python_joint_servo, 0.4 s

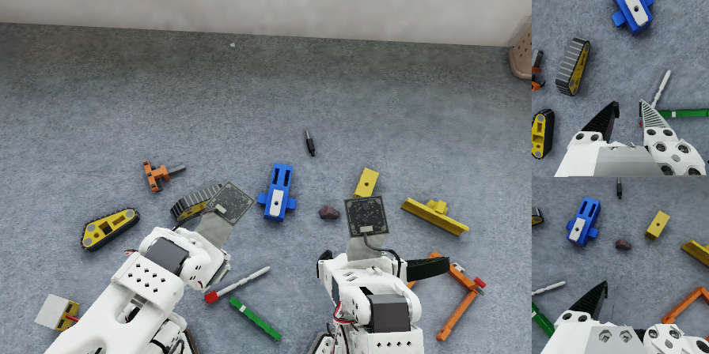R joints -6 -99 81 79 -85, 118 -115 59, 49 4 -87, 12 -99 3, 114. L joints 24 -53 70 58 -96, 109 52 43, 24 -12 -96, -58 -82 -4, 23. Camera -2 0 553, 41 -1 -91, 3 -100 3
right.servo_j([-0.101, -1.735, 1.406, 1.378, -1.475])
right.gripper.move(0.114)
left.servo_j([0.424, -0.933, 1.221, 1.017, -1.674])
left.gripper.move(0.023)

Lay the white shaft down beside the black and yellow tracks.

left.servo_j([0.578, -0.823, 1.163, 1.076, -1.884])
left.gripper.move(0.022)
